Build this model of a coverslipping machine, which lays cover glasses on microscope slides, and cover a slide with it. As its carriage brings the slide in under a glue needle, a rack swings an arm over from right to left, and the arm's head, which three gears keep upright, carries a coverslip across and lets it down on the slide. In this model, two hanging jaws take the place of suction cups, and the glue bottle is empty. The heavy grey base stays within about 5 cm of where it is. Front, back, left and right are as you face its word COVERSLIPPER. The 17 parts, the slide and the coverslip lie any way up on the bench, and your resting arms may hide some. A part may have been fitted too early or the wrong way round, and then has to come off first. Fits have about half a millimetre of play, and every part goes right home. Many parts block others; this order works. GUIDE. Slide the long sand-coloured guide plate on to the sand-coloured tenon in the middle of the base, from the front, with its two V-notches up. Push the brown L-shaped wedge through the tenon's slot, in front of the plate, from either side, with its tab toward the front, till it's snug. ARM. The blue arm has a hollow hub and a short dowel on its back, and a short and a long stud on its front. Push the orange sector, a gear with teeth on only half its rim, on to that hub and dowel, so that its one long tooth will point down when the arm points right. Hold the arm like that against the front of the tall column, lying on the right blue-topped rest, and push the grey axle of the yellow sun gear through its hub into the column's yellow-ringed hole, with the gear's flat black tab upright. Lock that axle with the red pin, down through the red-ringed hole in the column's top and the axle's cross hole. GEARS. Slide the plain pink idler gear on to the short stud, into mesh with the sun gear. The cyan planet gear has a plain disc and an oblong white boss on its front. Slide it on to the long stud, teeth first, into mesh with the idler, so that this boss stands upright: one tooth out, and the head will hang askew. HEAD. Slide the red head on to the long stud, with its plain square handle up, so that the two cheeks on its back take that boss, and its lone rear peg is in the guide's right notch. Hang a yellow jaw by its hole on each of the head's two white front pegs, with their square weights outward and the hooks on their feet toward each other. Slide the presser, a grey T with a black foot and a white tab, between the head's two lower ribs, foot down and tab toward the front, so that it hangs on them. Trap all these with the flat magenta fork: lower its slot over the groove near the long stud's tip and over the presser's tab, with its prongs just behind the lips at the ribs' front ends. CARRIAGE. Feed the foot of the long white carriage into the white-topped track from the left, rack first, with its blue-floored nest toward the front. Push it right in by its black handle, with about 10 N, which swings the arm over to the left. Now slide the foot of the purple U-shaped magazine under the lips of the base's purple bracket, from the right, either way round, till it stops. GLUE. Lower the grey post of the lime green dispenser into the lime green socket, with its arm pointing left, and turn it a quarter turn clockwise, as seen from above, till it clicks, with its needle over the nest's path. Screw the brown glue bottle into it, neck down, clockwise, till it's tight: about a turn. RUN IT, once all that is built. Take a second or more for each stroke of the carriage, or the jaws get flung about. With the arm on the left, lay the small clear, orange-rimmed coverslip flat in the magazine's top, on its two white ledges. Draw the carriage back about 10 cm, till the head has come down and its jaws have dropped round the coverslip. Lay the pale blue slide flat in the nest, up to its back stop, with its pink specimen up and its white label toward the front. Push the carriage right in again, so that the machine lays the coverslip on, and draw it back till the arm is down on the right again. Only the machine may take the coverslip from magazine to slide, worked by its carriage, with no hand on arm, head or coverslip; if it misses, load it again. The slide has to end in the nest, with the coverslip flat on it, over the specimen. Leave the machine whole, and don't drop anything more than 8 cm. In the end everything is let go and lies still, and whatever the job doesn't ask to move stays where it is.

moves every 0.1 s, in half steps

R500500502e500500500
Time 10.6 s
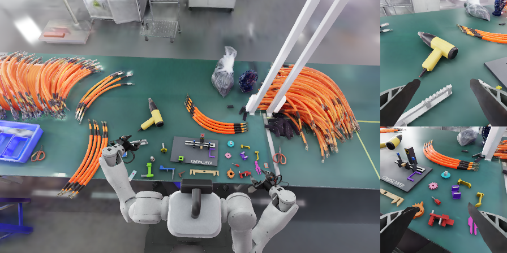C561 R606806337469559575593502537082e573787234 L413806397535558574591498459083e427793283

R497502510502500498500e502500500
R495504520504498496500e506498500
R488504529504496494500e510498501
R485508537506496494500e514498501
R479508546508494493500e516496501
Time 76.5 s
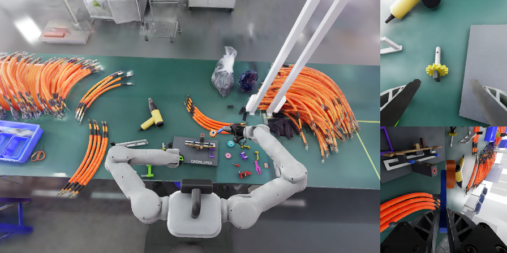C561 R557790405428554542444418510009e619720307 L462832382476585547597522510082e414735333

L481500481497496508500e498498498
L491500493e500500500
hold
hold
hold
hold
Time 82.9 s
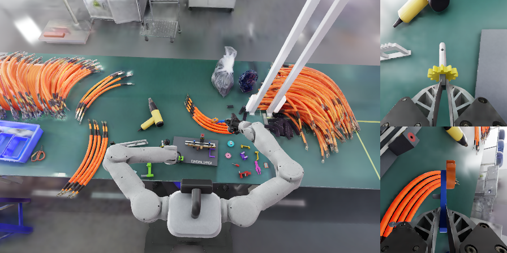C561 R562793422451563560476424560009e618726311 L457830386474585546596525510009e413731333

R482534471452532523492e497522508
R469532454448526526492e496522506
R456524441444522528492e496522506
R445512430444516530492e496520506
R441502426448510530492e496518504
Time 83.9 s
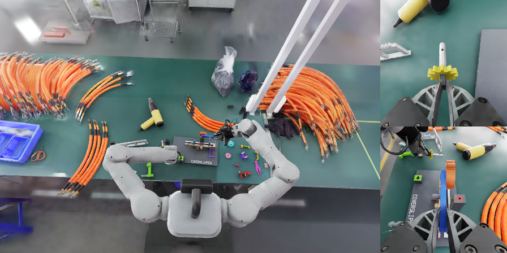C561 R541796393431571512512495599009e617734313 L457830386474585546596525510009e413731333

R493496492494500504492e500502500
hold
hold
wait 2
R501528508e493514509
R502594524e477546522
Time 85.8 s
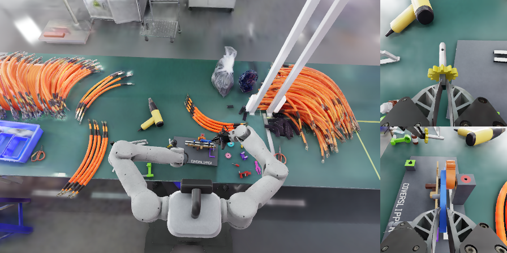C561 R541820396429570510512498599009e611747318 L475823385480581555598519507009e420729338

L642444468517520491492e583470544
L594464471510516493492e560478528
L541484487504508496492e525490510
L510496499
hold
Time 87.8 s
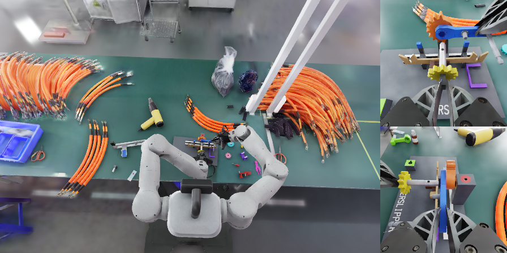C561 R541820396429570510512498599009e610747318 L524823376508570571599502488009e458731349

R500508502
R500510504498500500492
R500510502
R500508500
R502508500498498500492
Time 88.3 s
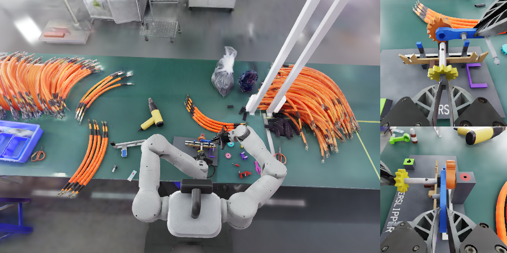C561 R541821396429570510512498599009e609748319 L524824376508570571599502488009e458731349

R500508502
R500508502498500500492
R500508500496498502492
R502508500
R502508502
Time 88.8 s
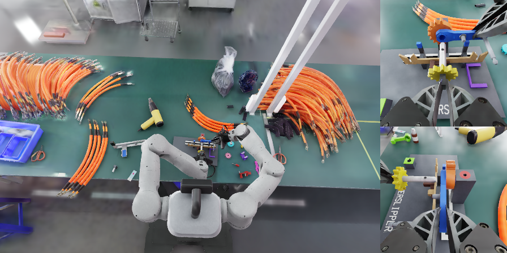C561 R541823397428569508511500599009e607749320 L524824376508570571599502488009e458731349

R500508500
R500508500
R500510500
R500508500
R500504500
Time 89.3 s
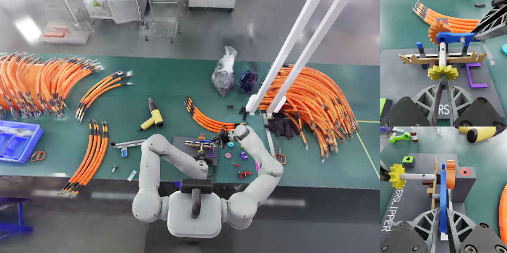C561 R541824398428569508511500599009e607750321 L524824376508570571599502488009e458731349

hold
hold
hold
hold
R500502498
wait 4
L502502504
L503502510
L501500512502498498492
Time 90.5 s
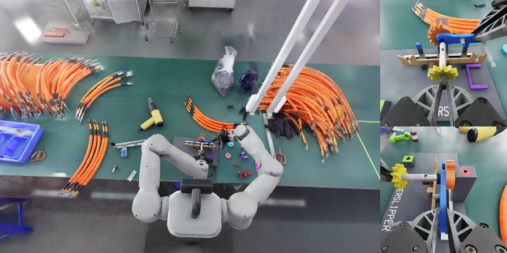C561 R541825397428569507510500599009e607750321 L524824377508570571599502488009e459731349

L501500512
L500500506e510488499
Le510486499
L500496504
hold
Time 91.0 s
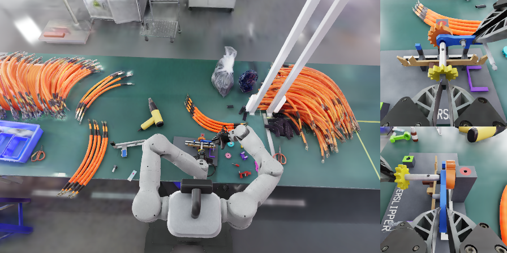C561 R541825397428569507510500599009e607750321 L524824378508570571599501488009e460730349

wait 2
L500498502
L500498504
L500498506
L501498508e508486499
L501500508e508486499
L501498510
L501500508
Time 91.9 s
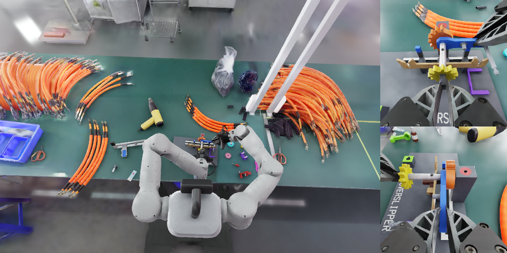C561 R541825397428569507510500599009e607750321 L524824380507570571599501489009e461728349

L502500506
L502500502
hold
hold
L501500508
L501500516
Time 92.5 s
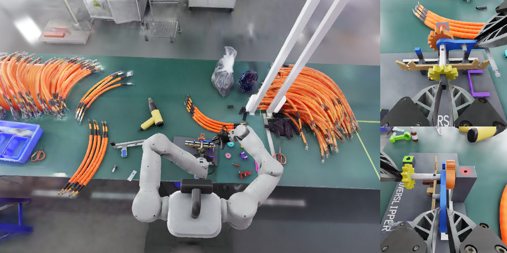C561 R541825397428569507510500599009e607750321 L525824381507570571599501489009e460728349

L503500512
L503500512
L503500516
L503500514
L503500510
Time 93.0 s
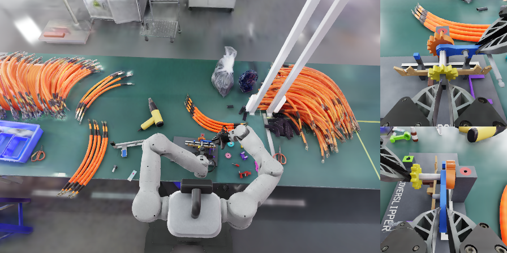C561 R541825397428569507510500599009e607750321 L525824385507570572599501489009e460728349

L501500508
L500500506
L502500506
L503500508
L503500514
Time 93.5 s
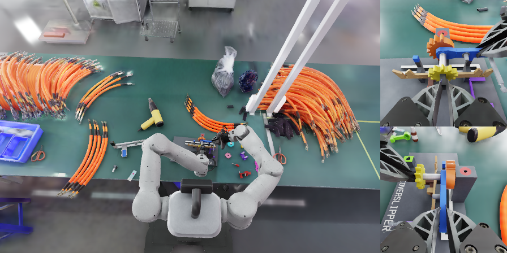C561 R541825397428569507510500599009e607750321 L525824387507570571599501489009e460729349

L503500518
L503500520
L503500518
L503500510
L503500512
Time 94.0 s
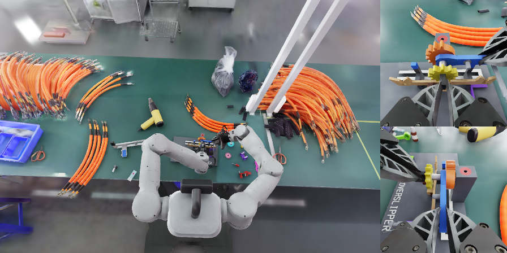C561 R541825397428569507510500599009e607750321 L526824391507570571599501489009e459729349

L503500514
L503500512
L501500510
L501500510
L503500508
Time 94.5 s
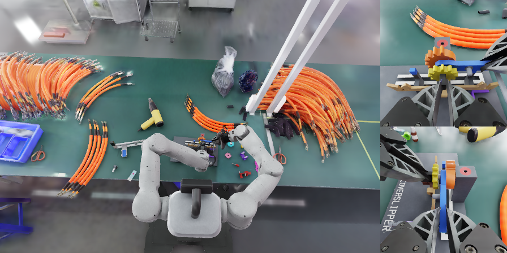C561 R541825397428569507510500599009e607750321 L526824394507570571599501489009e459729349

L503500508
L501500508
L500498506
L502498506
L502498506
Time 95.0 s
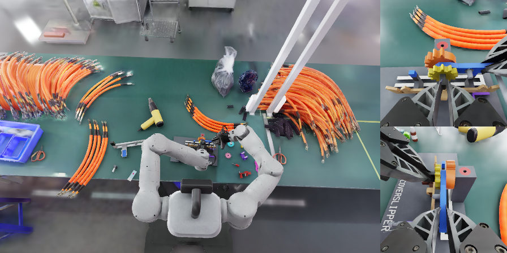C561 R541825398428569508511500599009e607750321 L526824395507570571599501489009e459729349

L502498504
L500498504
L500498504
L502498504
L502498504
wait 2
R500500498500500500523 L500498504
R500500498500500500523 L500498504
R500500502500500500516 L502498504
R502500504 L502498504
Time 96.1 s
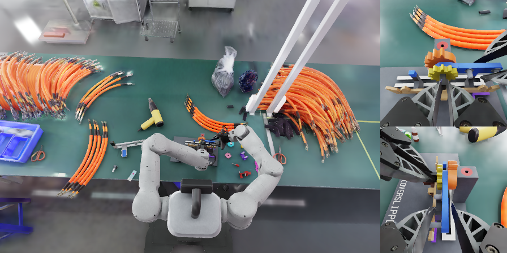C561 R541825397428569507510500599030e607750321 L526824395507570571599501489009e459729349

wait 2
L500498504
L500498504
L502498502
R512490499 L502498504
R524478498
R532470498
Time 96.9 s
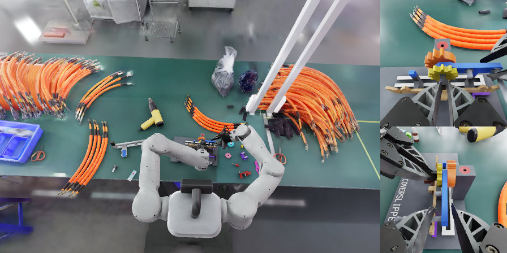C561 R544823397428569507510501599030e608749320 L526824395507570571599501489009e459729349

R528468498
R520468499500500500510
R514468499500500500510
R510468499500500500515
R510468499500500500510
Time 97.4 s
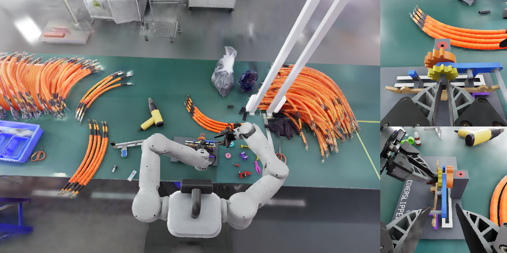C561 R548815396428569507510501599047e611745318 L526824395507570571599501489009e459729349

R510468499500500500514
R510468499500500500510
R506480500500500500506
R502492500
hold
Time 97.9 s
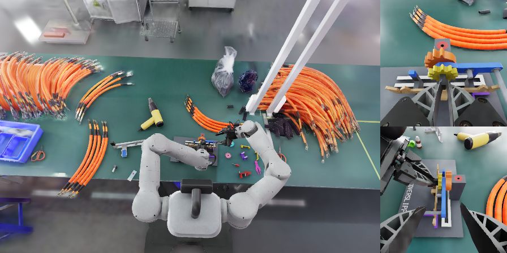C561 R549811396428569507510500599059e612743317 L526824395507570571599501489009e459729349

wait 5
L500498502500500500523
L500500500500500500523
L498500498500500500516
L498502496
L497492486
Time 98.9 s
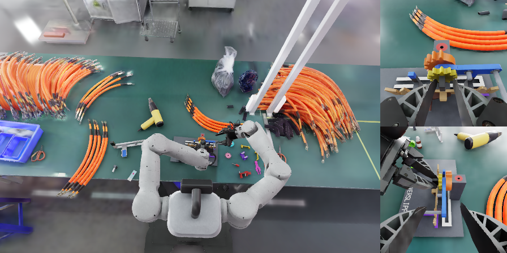C561 R549811396428569507510501599059e612743317 L526824395508570571599501488030e459729349

L496480474
L496472470
L496472470
L496472478500500500510
L497472486500500500510
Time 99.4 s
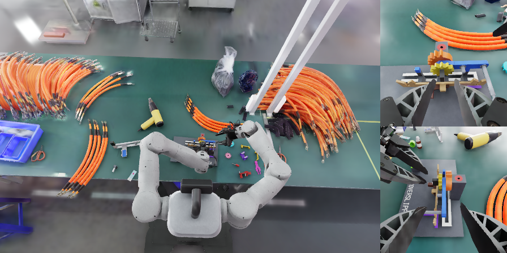C561 R549811396428569507510501599059e612743317 L526817389508570571599501488037e458724349

L495472490500498500515
L495472490498498502511
L497472488498500502515
L497470490500500500510
L495484492500500500505
